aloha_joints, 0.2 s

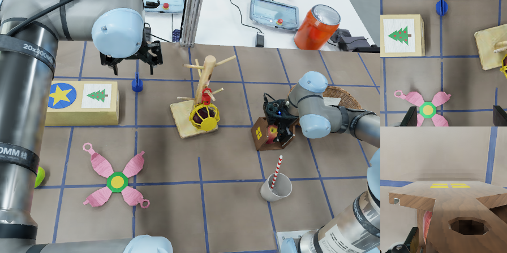R joints 83 -78 121 -134 -89 -101, 490 -297 65, 0 0 -100, 100 7 0, 78. L joints -90 -88 -87 -91 87 -1, 494 232 386, 5 -5 -100, 2 -100 5, 88. Camera 1 199 954, 49 -16 -86, -8 -99 14
[-1.565, -1.541, -1.519, -1.580, 1.525, -0.018, 1.00, 1.449, -1.355, 2.107, -2.344, -1.560, -1.758, 0.89]

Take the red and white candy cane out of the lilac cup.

[-1.565, -1.541, -1.519, -1.580, 1.525, -0.018, 1.00, 1.450, -1.400, 2.080, -2.275, -1.559, -1.757, 0.90]
